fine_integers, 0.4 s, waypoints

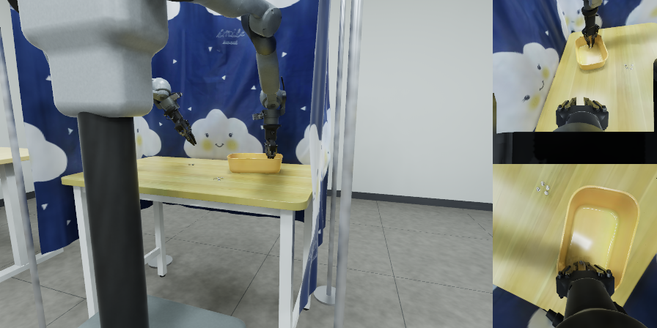R 614 -261 15, 0 0 -100, 87 49 0, 20. L 606 114 115, 25 -47 -85, -97 -19 -18, 26. Camera -587 -595 265, 92 34 -18, 35 -94 -1
61362,-26116,1514,15795,27150,-14,2035,60637,11415,11477,21484,-18597,7586,2579

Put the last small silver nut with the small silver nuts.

61306,-26123,1418,15686,27205,-7,0,60632,11415,11471,21484,-18595,7587,2668
